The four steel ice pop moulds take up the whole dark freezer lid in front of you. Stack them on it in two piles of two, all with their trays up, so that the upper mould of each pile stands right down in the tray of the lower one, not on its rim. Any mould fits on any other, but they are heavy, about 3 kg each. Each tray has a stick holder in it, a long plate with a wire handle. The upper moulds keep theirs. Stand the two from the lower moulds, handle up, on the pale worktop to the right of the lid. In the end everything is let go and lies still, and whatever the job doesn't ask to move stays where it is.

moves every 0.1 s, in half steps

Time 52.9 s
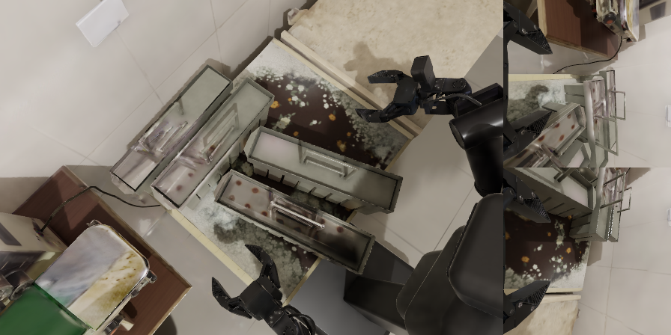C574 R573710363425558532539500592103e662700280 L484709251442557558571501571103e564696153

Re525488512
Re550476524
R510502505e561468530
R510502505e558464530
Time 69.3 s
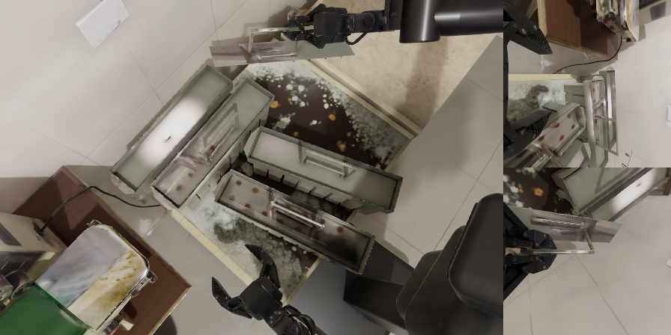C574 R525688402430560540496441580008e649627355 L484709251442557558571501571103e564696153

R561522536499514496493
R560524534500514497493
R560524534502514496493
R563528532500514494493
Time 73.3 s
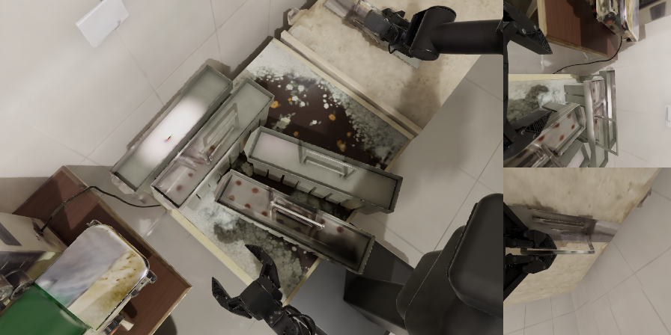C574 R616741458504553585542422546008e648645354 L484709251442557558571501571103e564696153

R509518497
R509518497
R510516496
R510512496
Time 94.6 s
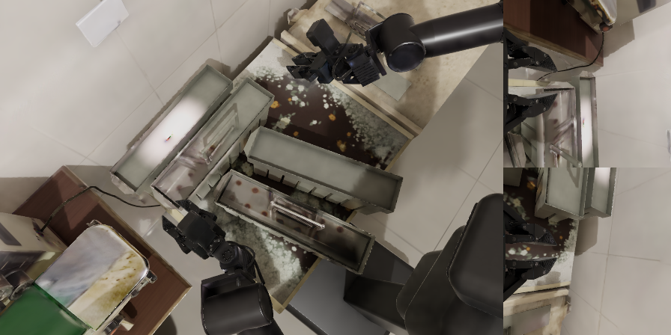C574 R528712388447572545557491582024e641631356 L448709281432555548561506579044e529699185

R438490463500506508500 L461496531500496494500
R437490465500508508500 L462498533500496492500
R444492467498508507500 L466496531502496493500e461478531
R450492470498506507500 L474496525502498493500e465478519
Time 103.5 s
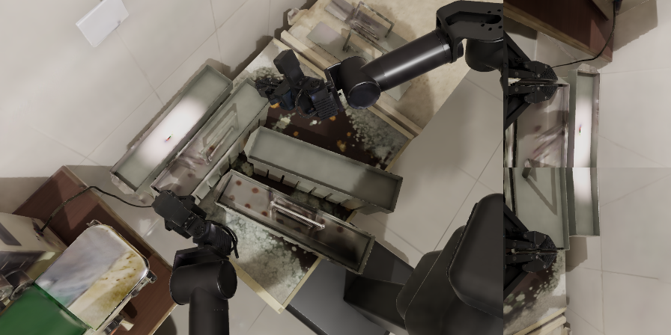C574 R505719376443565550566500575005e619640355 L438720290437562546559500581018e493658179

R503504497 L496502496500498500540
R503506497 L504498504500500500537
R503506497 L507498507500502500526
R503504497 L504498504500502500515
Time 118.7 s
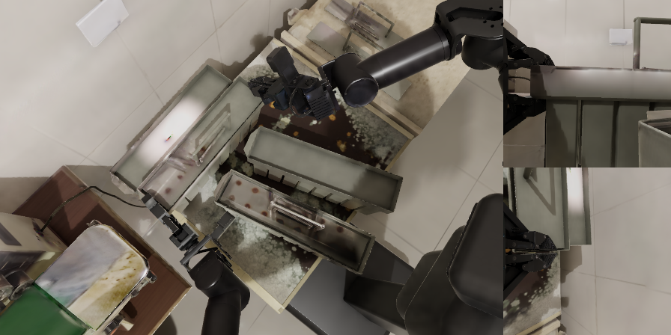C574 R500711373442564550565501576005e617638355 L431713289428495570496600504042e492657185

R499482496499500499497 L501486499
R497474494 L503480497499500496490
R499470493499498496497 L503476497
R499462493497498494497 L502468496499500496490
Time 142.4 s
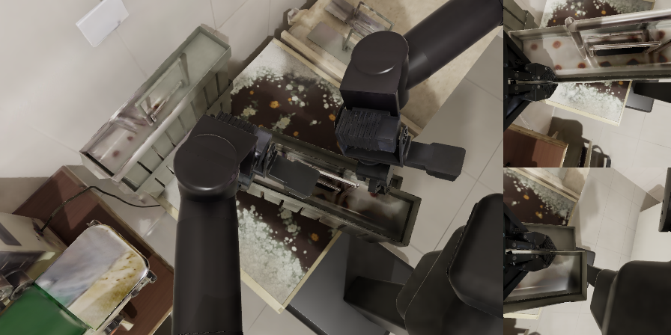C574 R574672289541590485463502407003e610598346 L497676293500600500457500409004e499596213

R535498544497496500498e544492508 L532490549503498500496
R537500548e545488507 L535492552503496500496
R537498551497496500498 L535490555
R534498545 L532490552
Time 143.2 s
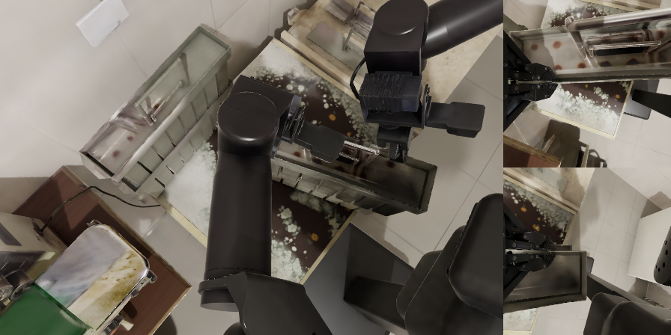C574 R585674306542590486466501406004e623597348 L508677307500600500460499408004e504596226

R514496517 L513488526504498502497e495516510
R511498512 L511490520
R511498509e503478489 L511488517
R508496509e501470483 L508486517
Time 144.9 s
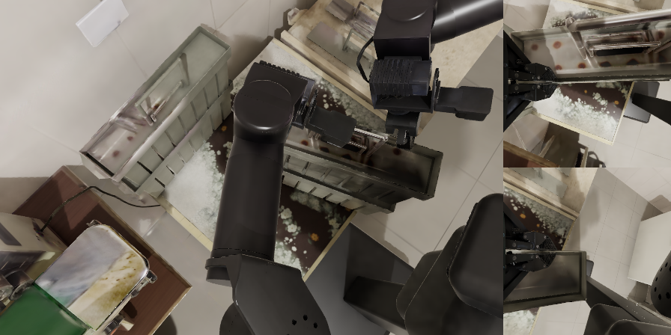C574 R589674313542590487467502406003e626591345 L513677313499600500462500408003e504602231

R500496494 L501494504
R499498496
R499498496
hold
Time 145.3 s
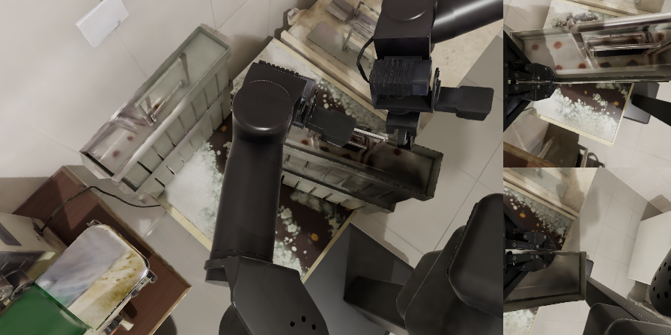C574 R589674313542590486467501405004e626591345 L513676314500600501462501408003e504602230

hold
hold
hold
R501504499 L501502499
R500508497 L501506499
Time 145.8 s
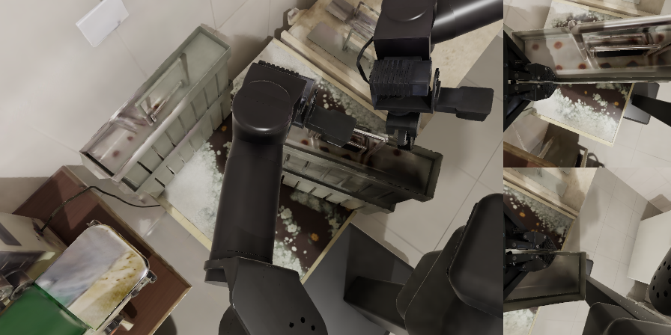C574 R589674312542590486467501405004e626591345 L513676314500600501462501408003e503602230

R501510499 L501510499
R501512499 L503510497
R503512497 L502512496500500503497
R503510497e496494496 L502510496
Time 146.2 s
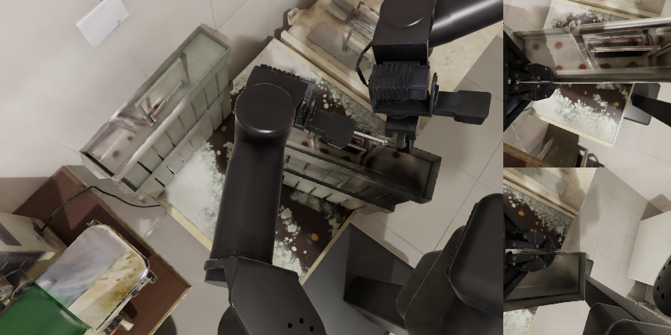C574 R590676311542590486468500405004e625592346 L513678313499600501462501407003e503603230

R500510500e496494496 L502510496e489518497
R500510503 L500512497e489522497
R501512504 L503516497
R501510501 L502512496
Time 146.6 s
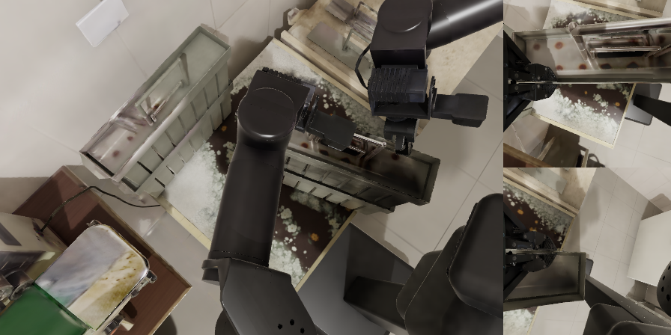C574 R590678311542590486468500405004e624591345 L513680313499600501462501407003e502605229

R500510503 L500512497
R501512504 L500514497
R501514504 L502516496
R500510503 L502512496
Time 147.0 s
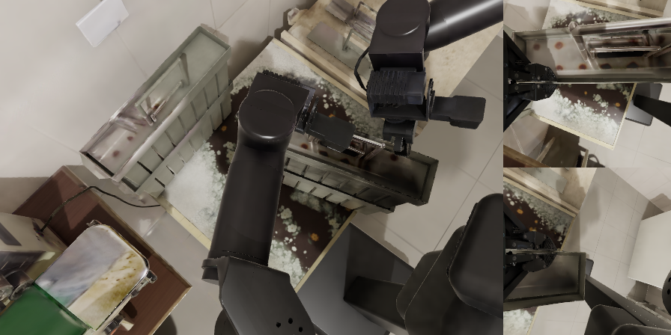C574 R590680311542590486468500405004e624592346 L513681313499600502462501407003e501606230

R500510503 L500512497e493518498
R500512503 L500514497e490520498
R500514503 L502516496
R500510503 L502514496
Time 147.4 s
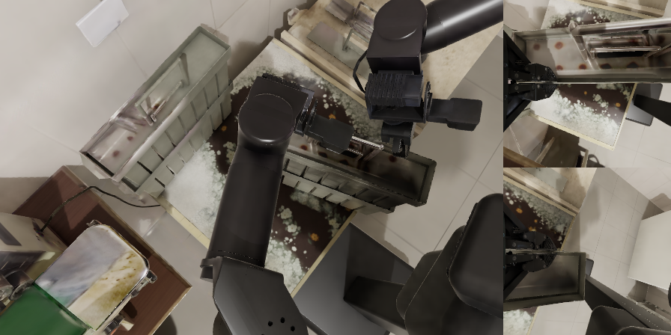C574 R590682311542590486468500405004e624594347 L513683313499600501462501407003e500608229

R500510503 L500512497
R498512504 L500514497
R500512503 L500516497
R500510503 L500512497
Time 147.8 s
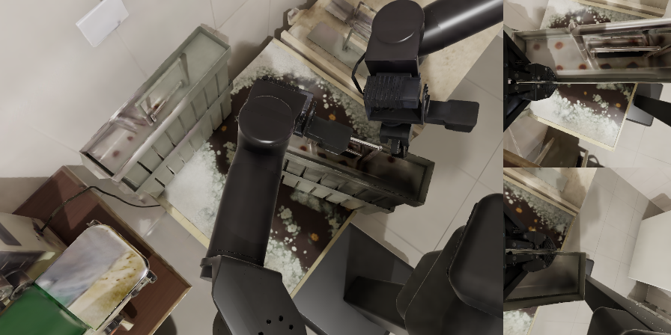C574 R590683311542590486468500405004e623595347 L513685313499600502462501407003e500610230

R500510503 L500512497e493516498
R500512503 L500514497e493518498
R500514503 L502516496
R500510503 L502512496
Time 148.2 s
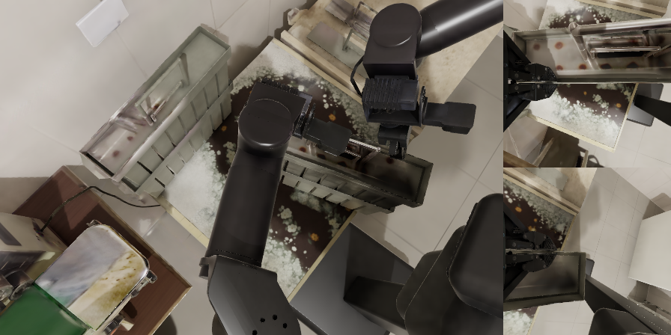C574 R590685311542590486468500405004e623596348 L513687313499600501462501407003e499612230

R500510503 L500512497
R500512503 L501514499
R501514504 L503516497
R501512504 L501514499
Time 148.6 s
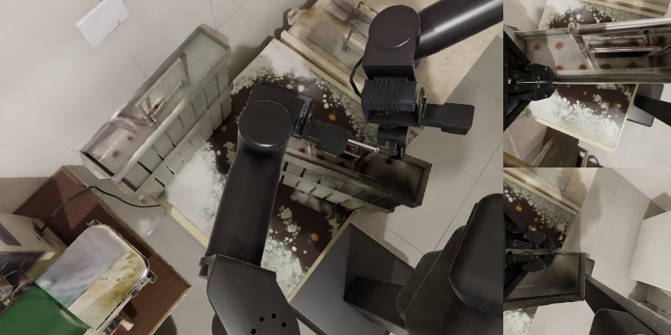C574 R590686311542590486468500405004e622596348 L513688313499600501462501407002e499612230

R500500500500500500497 L500500500
hold
hold
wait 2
R501502501500500500519 L500502500500500500523
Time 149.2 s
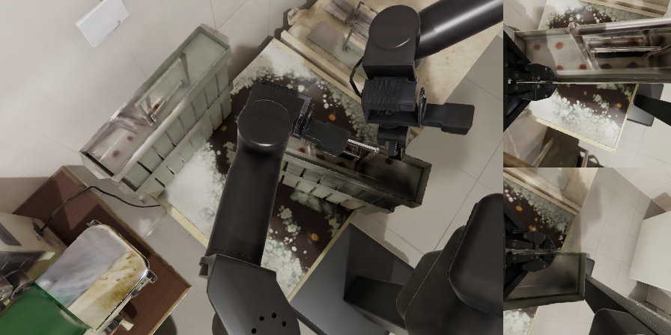C574 R590686311542590486468500405005e622596348 L513688313499600502462501408004e499612230

R500502500500500500519 L500502500500500500523
R500502503500500500515 L500506497500500500519
R500502503501500499506 L502512493497500500508
R500504503 L499510493
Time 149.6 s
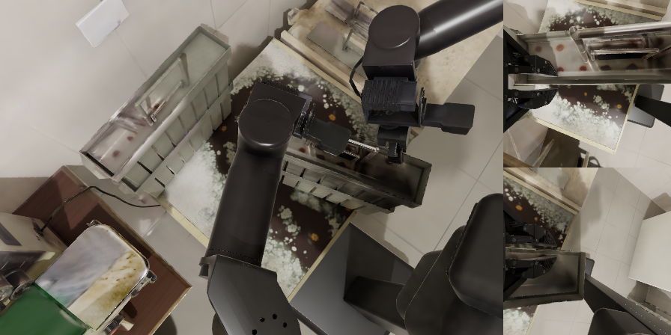C574 R590686310542590486469499405021e622596348 L513687314499600502462501408024e499612230

R500502503 L499506496
L500504497
hold
R501494501 L500496500
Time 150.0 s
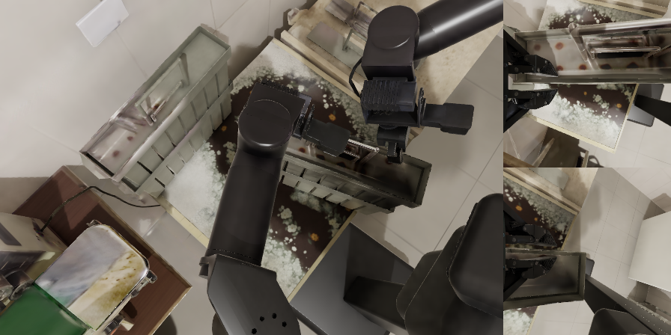C574 R590686311542590486469500405021e622596348 L513688313499600501462501408025e499612230

R501488501 L500488500
R500470500 L500468500
R499454501 L501452501
R500448511 L496442496
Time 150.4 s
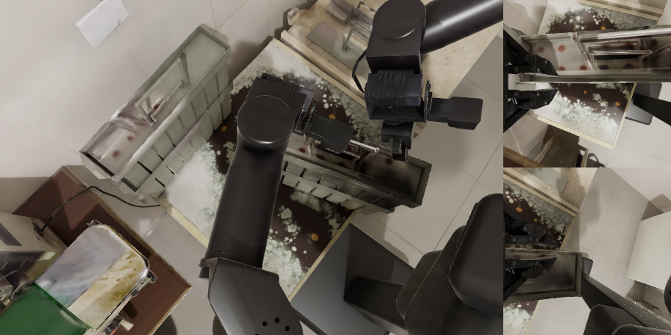C574 R590679311543589486469499405021e624593346 L513682313499600501462500408025e499610229

R502450520 L491442487
R508458529 L485450478
R510464534 L482458473
R506474527 L487470477
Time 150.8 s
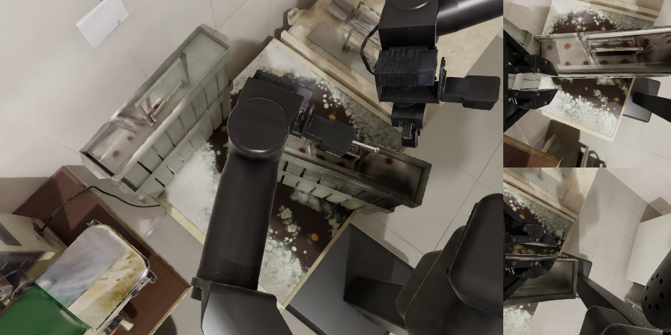C574 R592671316542589486469500405021e627589344 L510674308499600501462500407025e498606224

R502484517 L492478486
R501492507e502486490 L497488494
Re500486492 L499494499
hold
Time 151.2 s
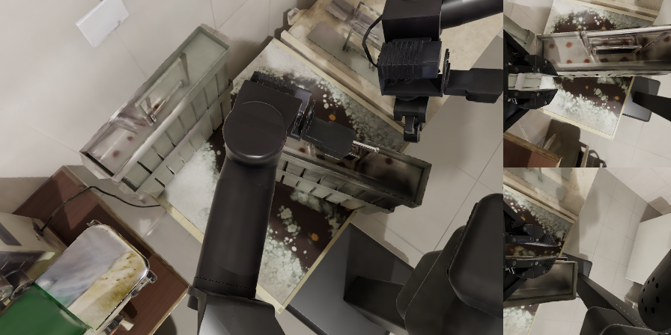C574 R592670318542590486469500405021e628588343 L510672307499600501462500407025e498605223

hold
hold
hold
hold
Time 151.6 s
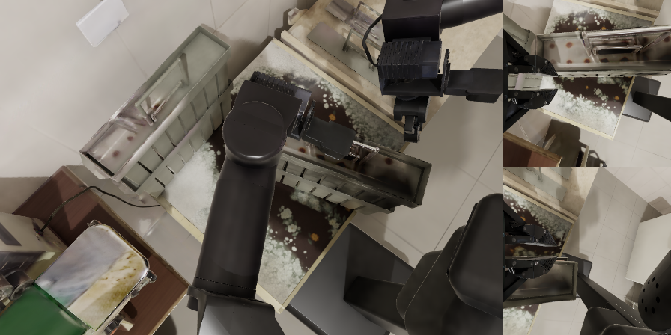C574 R592670318542590486469500405021e628588343 L510672307499600501462501407025e498605223

hold
hold
hold
hold
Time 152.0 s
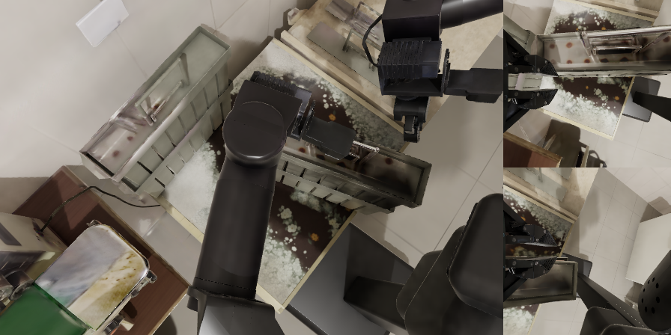C574 R592670318542590486469500405021e628587343 L510672307499600501462501408025e498605223

hold
hold
hold
hold
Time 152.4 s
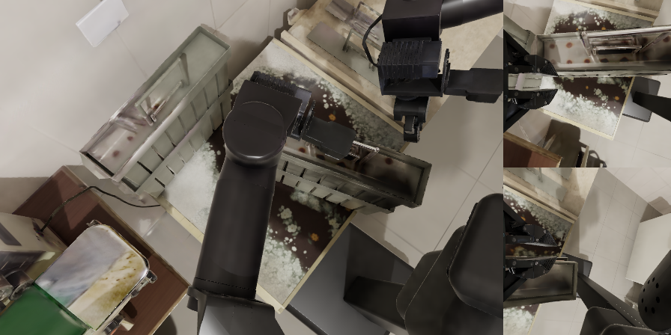C574 R592670318542590486469500405021e628587343 L510672307499600501462501408025e498605223

done
